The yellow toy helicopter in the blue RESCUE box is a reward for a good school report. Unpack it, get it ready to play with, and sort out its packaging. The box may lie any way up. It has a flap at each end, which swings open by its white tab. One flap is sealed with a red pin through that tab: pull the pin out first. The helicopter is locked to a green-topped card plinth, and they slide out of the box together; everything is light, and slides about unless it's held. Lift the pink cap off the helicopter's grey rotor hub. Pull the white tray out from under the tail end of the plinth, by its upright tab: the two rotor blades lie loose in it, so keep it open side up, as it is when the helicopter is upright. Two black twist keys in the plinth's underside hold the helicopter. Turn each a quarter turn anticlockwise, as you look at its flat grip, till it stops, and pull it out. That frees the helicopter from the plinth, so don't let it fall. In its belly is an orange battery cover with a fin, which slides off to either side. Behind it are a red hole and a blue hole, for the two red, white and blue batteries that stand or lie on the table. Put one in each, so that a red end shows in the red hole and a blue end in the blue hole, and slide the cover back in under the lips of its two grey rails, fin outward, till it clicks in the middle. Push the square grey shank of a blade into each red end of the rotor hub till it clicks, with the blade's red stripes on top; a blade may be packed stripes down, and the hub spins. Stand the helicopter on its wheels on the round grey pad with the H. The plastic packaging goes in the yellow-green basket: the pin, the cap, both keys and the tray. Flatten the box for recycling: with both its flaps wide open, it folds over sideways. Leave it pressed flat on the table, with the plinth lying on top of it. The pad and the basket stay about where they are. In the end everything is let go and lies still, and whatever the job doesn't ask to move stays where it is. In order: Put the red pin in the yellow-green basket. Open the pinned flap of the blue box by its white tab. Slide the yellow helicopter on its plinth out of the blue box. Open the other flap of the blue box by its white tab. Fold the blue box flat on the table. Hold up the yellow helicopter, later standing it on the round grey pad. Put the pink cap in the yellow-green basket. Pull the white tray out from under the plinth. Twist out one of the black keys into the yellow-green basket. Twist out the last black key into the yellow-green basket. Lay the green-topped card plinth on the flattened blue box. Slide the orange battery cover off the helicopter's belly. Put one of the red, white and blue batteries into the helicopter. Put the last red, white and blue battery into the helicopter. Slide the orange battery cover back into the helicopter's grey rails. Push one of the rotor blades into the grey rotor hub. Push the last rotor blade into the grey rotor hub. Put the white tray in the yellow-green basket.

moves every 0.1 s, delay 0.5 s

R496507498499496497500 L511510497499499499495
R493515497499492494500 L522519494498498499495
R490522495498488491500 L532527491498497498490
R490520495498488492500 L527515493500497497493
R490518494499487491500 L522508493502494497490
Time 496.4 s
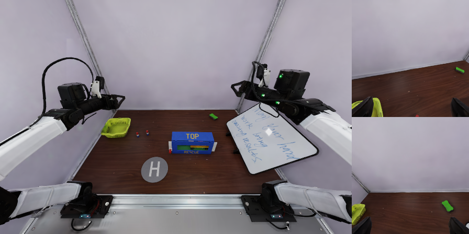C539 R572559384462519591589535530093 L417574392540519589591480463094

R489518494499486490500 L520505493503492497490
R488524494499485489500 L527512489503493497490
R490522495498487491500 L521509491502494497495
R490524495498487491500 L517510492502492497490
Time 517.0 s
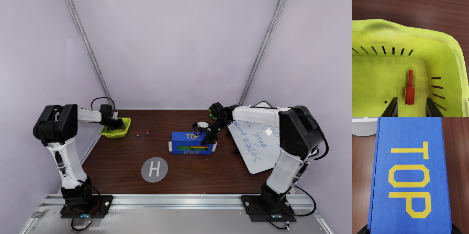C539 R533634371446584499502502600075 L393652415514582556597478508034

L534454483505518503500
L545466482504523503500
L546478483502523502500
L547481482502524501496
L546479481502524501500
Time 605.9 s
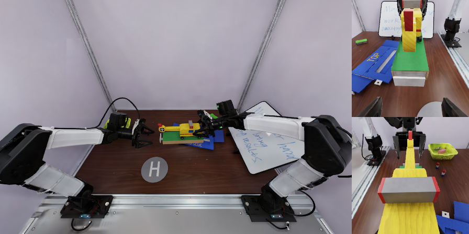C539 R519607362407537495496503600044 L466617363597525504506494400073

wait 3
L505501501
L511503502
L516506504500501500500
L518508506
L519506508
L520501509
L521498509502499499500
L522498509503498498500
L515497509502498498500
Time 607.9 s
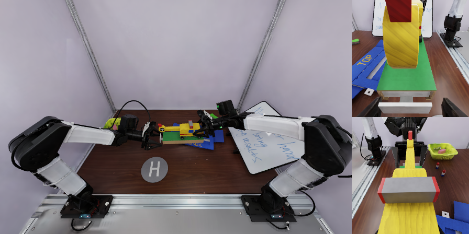C539 R519607362407537495496503600044 L477622363597526500502493400073

L501497504501499499460
L501497504
L501497503
L493497503
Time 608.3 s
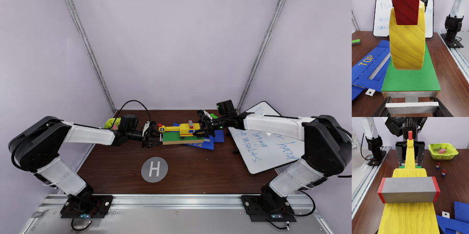C539 R519607362407537495496503600044 L477622363597526501503493400050

L486497502
L475497501
L466498500
L454499499
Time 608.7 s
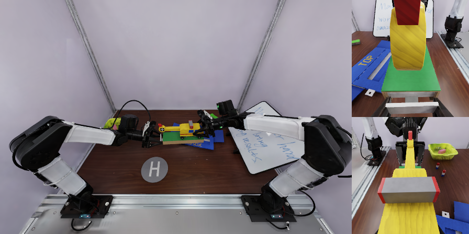C539 R519607362407537495496503600044 L477622363597525501503493400050

R502503500 L447502497
R502505498497501498490 L445506493
R502506497496500498490 L445509491498500503490
R503507496495500498490 L447511490497500503490
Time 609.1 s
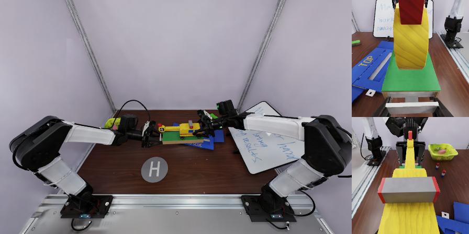C539 R519607362407537495496502600044 L477622363597525501502493400050

R503506496495500498490 L449511488497500503490
R501504495496499499490 L463509489497500503490
R500502495 L474507488498501502490
L478517482496501501490
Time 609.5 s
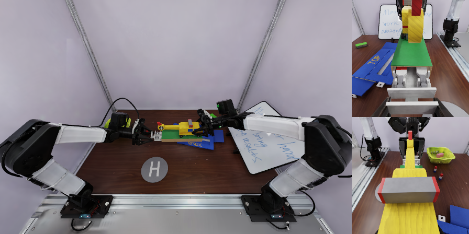C539 R518606363407536497496498600044 L463618366598522501502496400050

R499497503503501501490 L475526482495499500490
R499497504503501501490 L472528486495497500490
R499497504503501501490 L470534486494495499490
R499497504504501501490 L471537483493496499490
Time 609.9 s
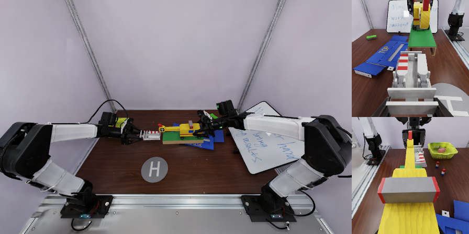C539 R519608362408538495496503600044 L450620368597525507508497400050

R499497504503501501490 L473536482493496499490
R499498503 L471536483494495499490
R500499503 L471535482494494498490
R500500502 L474533482495495498490
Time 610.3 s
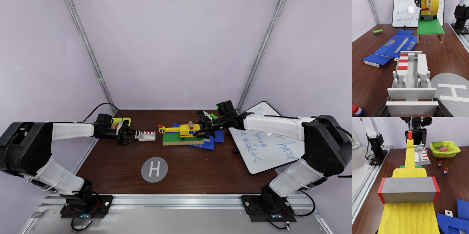C539 R519608361408538494495505600044 L441624370595529514514500401050

L474534483494494498490
L478530483495495498490
L481527482495496497490
L488519481496498496490
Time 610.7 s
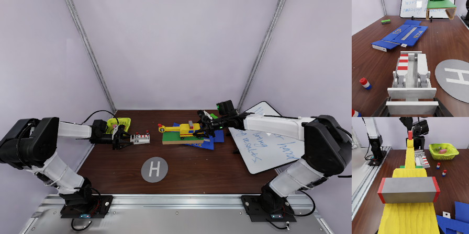C539 R519607362407537494495503600044 L430634372593531521523499403050

L497517480496500495490
L503515480496501495490
L506511480496502494490
L507512480496502494490
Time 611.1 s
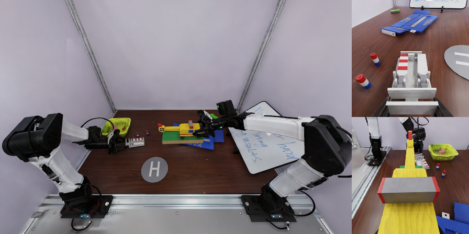C539 R519607362407537495495502600044 L421642373590534529531499405050

L507510481496502494490
L507510482496501494490
L507507481496501494490
L507506481496501494490
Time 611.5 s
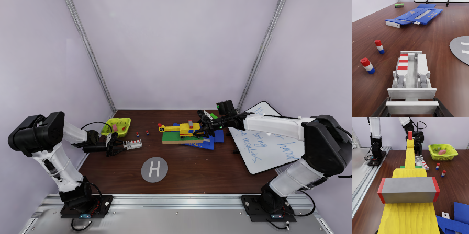C539 R519607362407537495495502600044 L416649373588535532534500406050

L507507481495501494490
L507509481495501494490
L508509480494501494490
L507507480494501494490
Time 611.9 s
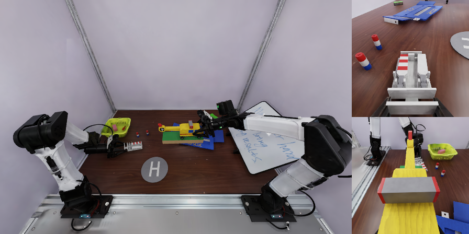C539 R519607362407537495496502600044 L416652373588535532534500406050

L507506480494501495490
L506505480493501495490
L506505479493501496490
L506505479493501496490
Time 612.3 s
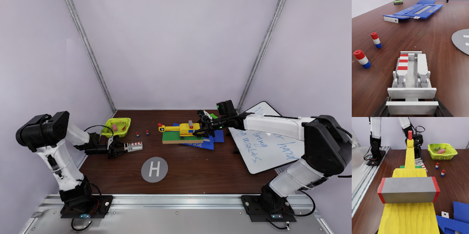C539 R519607362407537495496502600044 L416654373588535532534501406050

L506505479493501496490
L506505481493501496490
L505504484494501497490
L504503489495500498490
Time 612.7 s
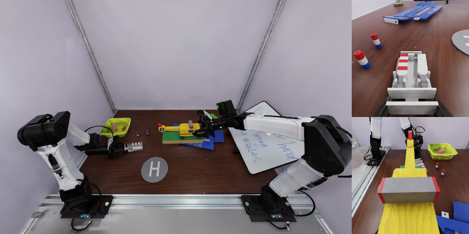C539 R519607362407537495496502600044 L416654373589533532534501406050

L502502493496500499490
L501501497
hold
L499500502
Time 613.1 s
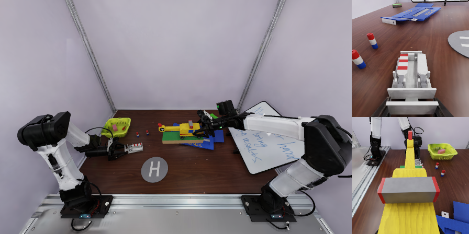C539 R519607362407537495496502600044 L417655370590532531533499406050

L499500502
L499500502
L499500502
L499500502
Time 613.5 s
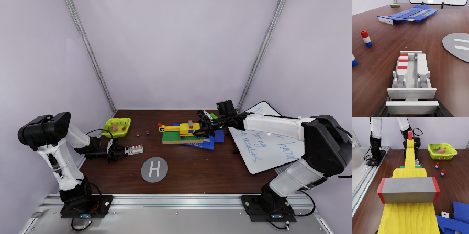C539 R519607362407537495496502600044 L418656368590531530533495406050

L499500502
L499500502
L499500502
L499500502500500501521
L499499502500500501521
L499499502500500501520
L501494503
L501492503503500496500
L502492503503500496500
L502492502503500496500
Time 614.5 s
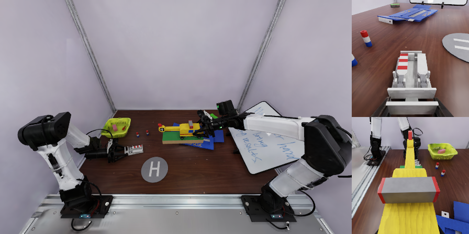C539 R519608362407537495496503600044 L418656368590531530533495406050

R489498510498504500490 L502481502503500496500
R477497520496508501490 L502471502503500497500
R467495530494512502490 L502462501502500498500
R469494532496512502490 L502468500
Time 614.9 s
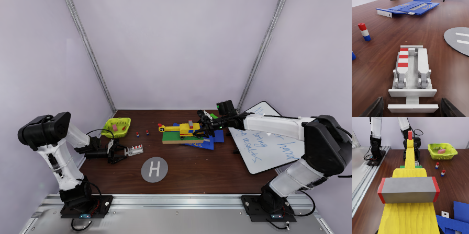C539 R519608362407537495496503600044 L417658368589536529533494406069

R467491540496514504490 L504472496500502499500
R465486542497516505490 L506476493500504501500
R459483546497518506490 L507474492502505503500
R454482545496518509490 L510472491507508508489
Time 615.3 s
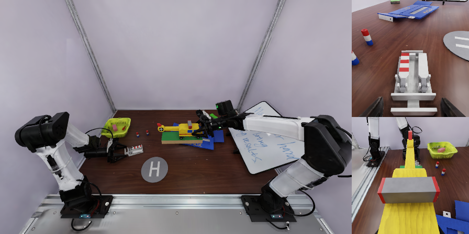C539 R517608362407538496499507600044 L417653368589534530533497406069

R454480544495519511490 L511475489509510512489
R459480542495519512490 L511482489509510513491
R458476542495520514490 L510484488509510516491
R456472541495520516490 L509484488510511518492
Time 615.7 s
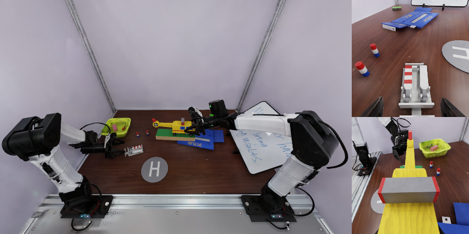C539 R508609369408538503509515598044 L417644369589534531533499406069

R462471537497518516490 L508488490509509516494
R461469534496518519490 L508484490511510518491
R460468533494519522490 L508484489512511520492
R457465532493520525490 L509480488514513522487
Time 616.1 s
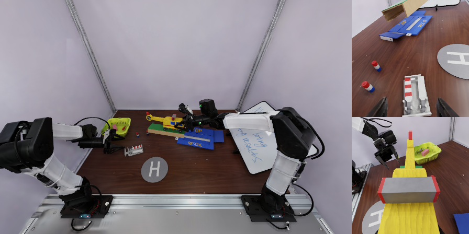C539 R496609377407535512522525594044 L420634368589537528526511404057

R455462530492520528490 L509476489516513523491
R459461526492519530490 L508477489515513524491
R463458524492518531490 L507479488515513524500
R468457522492517533490 L506480489515512525500
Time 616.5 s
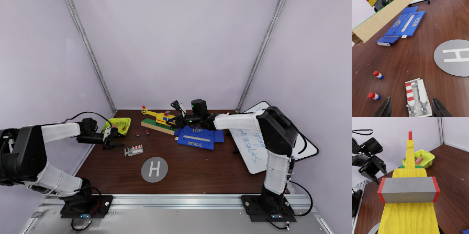C539 R485608383407529521532537587044 L424626365586546525515524404046

R471456520491516534490 L505480490515512525500
R474456516491516535490 L505480491515512525500
R476457513491515536490 L504479492516512525500
R480458509491513536490 L503479493516511526500
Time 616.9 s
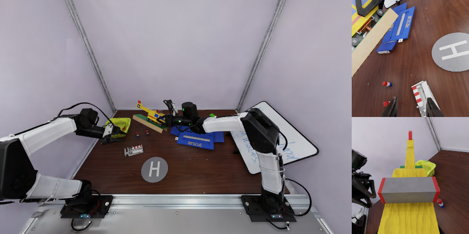C539 R472607386407519530536554576044 L429615362580556522496541409034

R483459507490512537490 L503479493517511526500
R488460505490511538490 L502477495518511526500
R491461504490510538490 L501477496518510526500
R493462502490509539490 L500477497518510526500
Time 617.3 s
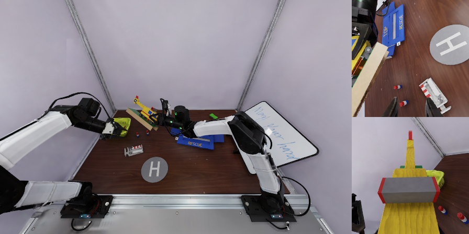C539 R461605388408505539531571564044 L434604359571567522476553419033

R494463500489509539490 L500477499518510526500
R497465498489508539490 L500480501517509526500
R500467496489507539490 L499482503517508525500
R504471494489505539490 L497488505514505522500
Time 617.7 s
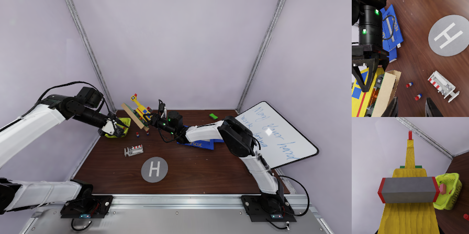C539 R453603386412491546518585550044 L439594355561575525455559433033

R507473494488504539490 L494493507512503518500
R509476493488503539490 L493499510508500514500
R509478492487503539490 L493503511506500510500
R510479490488502539490 L495503511505499508500
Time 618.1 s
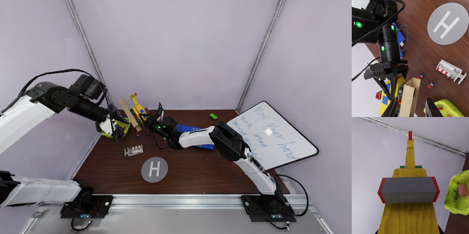C539 R448601384417477552498593537044 L444583350551580531436559451033

R511482488488501538490 L497502510505500506500
R513486488488500537490 L498502510504500505500
R515490488487500537490 L499502510504500505500
R517493488487499536490 L500501509504500504500
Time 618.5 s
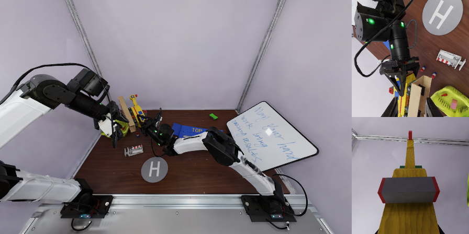C539 R445601380424467556478594526044 L444580349543583535427555459033

R518496488487498536490 L501500507503500502500
R518498487487497536490 L502500506
R517499487487497536490 L504502506
R517500487488497535490 L507509508
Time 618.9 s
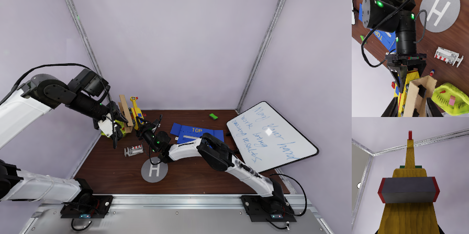C539 R444601375435455561451586512044 L443580350539584537425553459033

R516501487489497532490 L509514509
R515500490490498527490 L509518508
R514499495493499520490 L509515508
R513497500496501514490 L508513507
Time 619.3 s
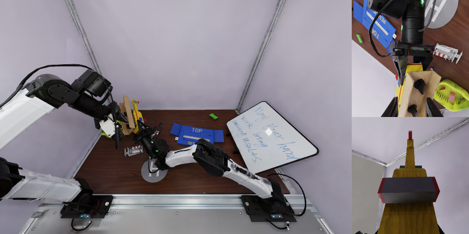C539 R444602371444448565433574501044 L443581351536585538423550460033

R511496502498501511490 L507512507
R509497502499502508490 L507513506
R508498502500502507490 L507512505
R507499502500502506490 L507513505
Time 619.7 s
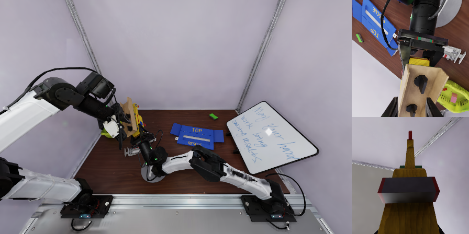C539 R445604366455443569416554490044 L444584353536585539423551461033

R506500501500501505490 L506511504
R504501501 L504510503
L503507502
L503507501
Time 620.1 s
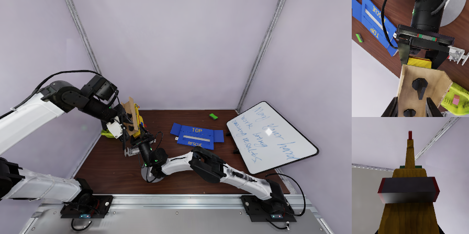C539 R447604365459443571413548488044 L446587354537584539423551461033

L503507501
R498502500 L502507501
R498502500 L502506500
R498502500 L502504500
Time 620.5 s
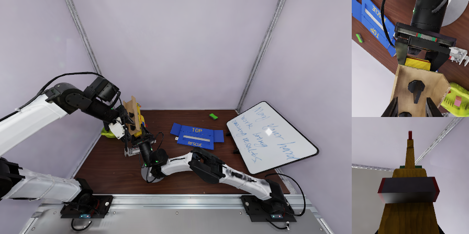C539 R448603365463441571411544489044 L447588355537584540424552462033

L501501500
hold
hold
hold
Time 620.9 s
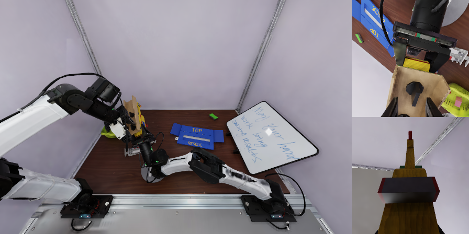C539 R448603365463440571410543489044 L447589356537584540423552462033

hold
hold
hold
L500503501
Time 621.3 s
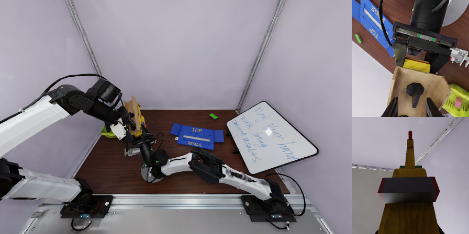C539 R448603365463440571410543489044 L447590356537584540423552461033

L500506503
L500509506
L499510507500499500500
L499506506
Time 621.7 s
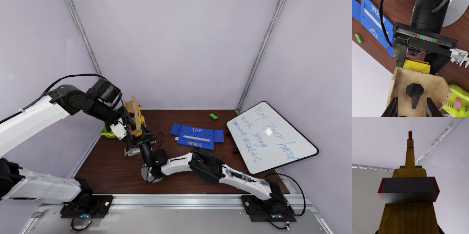C539 R448603365463440571410543489044 L447590356537584539424552461033

L499503505
L499500504
L499500503
L499501502500500500467
